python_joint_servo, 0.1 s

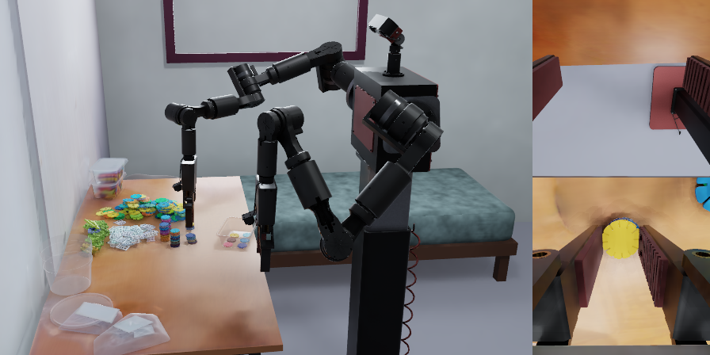R joints -14 83 53 -30 51 88 42, 578 -78 30, 3 1 -100, -10 -100 -1, 28. L joints 50 71 -95 -114 -48 141 -50, 383 458 146, 4 -1 -100, 0 -100 1, 86. Camera 514 1776 855, -10 -93 -34, -99 11 0
right.servo_j([-0.247, 1.457, 0.919, -0.521, 0.888, 1.537, 0.734])
right.gripper.move(0.028)
left.servo_j([0.868, 1.246, -1.663, -1.985, -0.836, 2.465, -0.867])
left.gripper.move(0.086)

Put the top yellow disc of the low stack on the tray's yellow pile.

right.servo_j([-0.244, 1.454, 0.919, -0.528, 0.890, 1.544, 0.736])
right.gripper.move(0.027)
